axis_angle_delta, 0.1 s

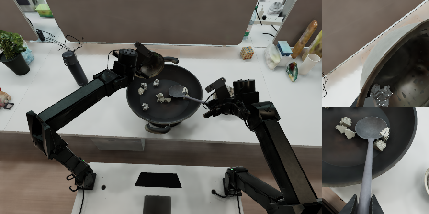R 259 -196 240, 58 45 -68, 59 -81 -2, 15. L 442 114 297, 92 -2 -38, -26 -78 -58, 4. Camera -178 -34 855, 56 4 -83, 4 -100 -2

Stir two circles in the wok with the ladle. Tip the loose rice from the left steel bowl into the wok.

right position: 2.8 1.8 -1.1; rotation: 0.61 -0.79 0.09 5.8; gripper: 0.0
left position: 0.0 0.0 0.0; gripper: 0.0
